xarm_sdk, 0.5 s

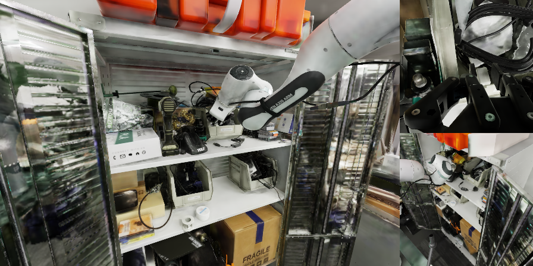R 834 2 426, 77 -25 -58, -27 -96 4, 27. Camera 162 450 545, 86 -46 -21, -47 -88 0
arm.set_servo_cartesian([834.5, 2.3, 425.7, 176.0, -54.1, -12.6])
arm.set_gripper_position(265)

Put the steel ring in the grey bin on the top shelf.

arm.set_servo_cartesian([759.0, -2.2, 446.6, 175.6, -56.1, -15.1])
